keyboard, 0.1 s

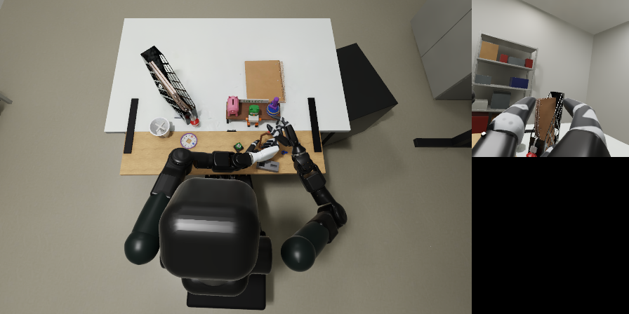R 139 806 420, -84 -39 39, 47 -14 87, 29, tips 8 47 211, 14 91 203, -3 55 138, -25 64 135, -47 75 136. L 164 1041 430, 22 61 76, 97 -2 -26, 73, tips 4 29 178, 14 148 185, 25 88 133, 47 96 126, 69 107 120. Camera 1120, 1 95 32, 100 -1 0

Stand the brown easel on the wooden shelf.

R> z9 L> f8 k1 x47
